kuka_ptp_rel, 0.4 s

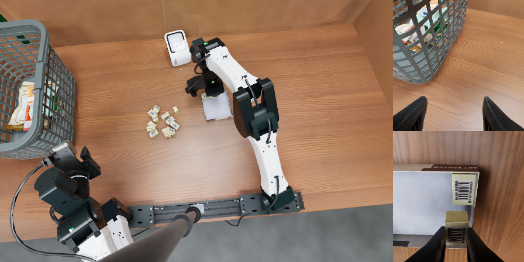R joints 21 140 121 -77 8 -73, 433 -111 46, -1 -15 -99, 100 8 -2, 19. L joints 32 17 25 -39 8 4, 190 336 193, 80 32 -50, 37 -93 0, 52. Camera 20 -10 824, 32 -2 -95, -9 -100 -1

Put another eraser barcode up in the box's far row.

R: PTP_REL {A1 -0.06, A2 0.48, A3 -0.31, A4 0.26, A5 -0.01, A6 -0.30}
R: GRIP(12.5)
L: GRIP(52.6)
